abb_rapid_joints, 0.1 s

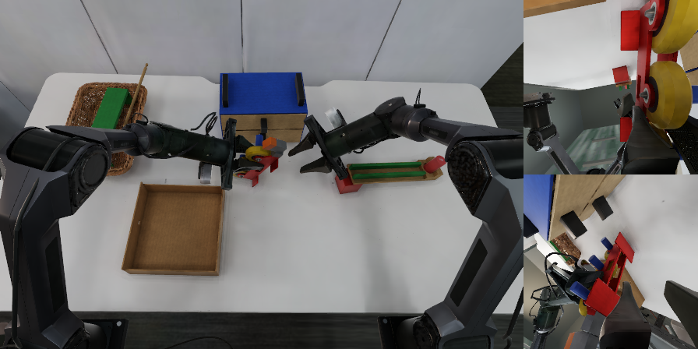R joints 5 120 -74 57 62 0, 371 -108 116, -5 77 -64, -53 -56 -63, 44. L joints -17 128 -72 -89 59 -31, 371 -7 119, 3 -91 -42, 99 -5 16, 27. Camera 0 10 733, 47 -4 -88, -2 -100 3
T_ROB_R: MoveAbsJ [4.8,120.0,-74.1,56.8,62.0,0.0], vmax, fine, tool0;
T_ROB_R: g_MoveTo 44.2;
T_ROB_L: MoveAbsJ [-17.1,128.5,-72.1,-89.1,58.8,-30.6], vmax, fine, tool0;
T_ROB_L: g_MoveTo 27.3;

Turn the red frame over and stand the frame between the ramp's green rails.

T_ROB_R: MoveAbsJ [5.6,125.8,-71.9,71.6,64.3,14.1], vmax, fine, tool0;
T_ROB_R: g_MoveTo 44.6;
T_ROB_L: MoveAbsJ [-17.0,127.5,-70.6,-93.5,61.0,-30.6], vmax, fine, tool0;
T_ROB_L: g_MoveTo 0.0;
